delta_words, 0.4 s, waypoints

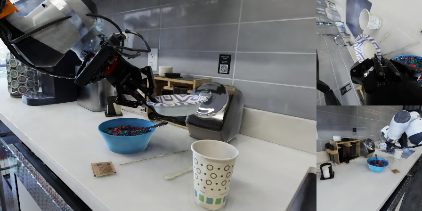R -4 129 541, 75 65 -10, -65 76 9, 14. Camera 283, 1 23 97, 100 -3 0

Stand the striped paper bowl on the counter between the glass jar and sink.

R right 160 down 33 near 15 cw 4 tipleft 1 open 1
